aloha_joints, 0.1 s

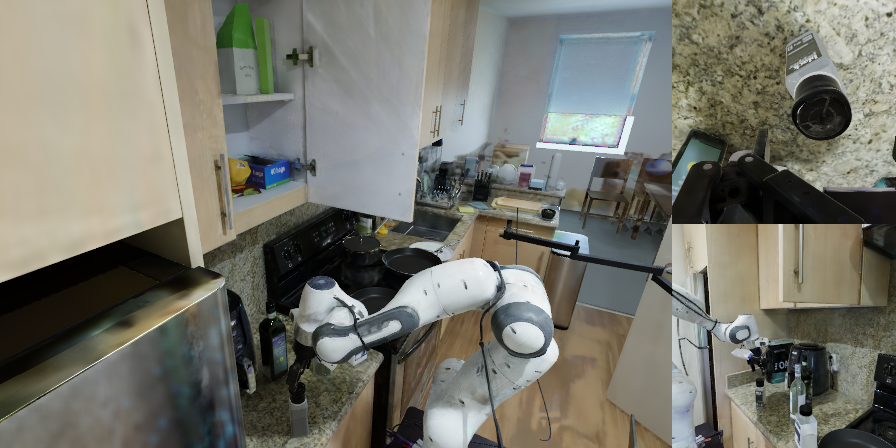R joints 6 -33 3 -154 3 135 -3, 409 70 210, 20 4 -98, -17 99 0, 88. Camera -90 722 1021, 46 -80 -37, -87 -50 0
[0.110, -0.569, 0.058, -2.694, 0.048, 2.355, -0.051, 1.00]

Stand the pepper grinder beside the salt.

[0.110, -0.567, 0.057, -2.701, 0.049, 2.359, -0.052, 1.00]
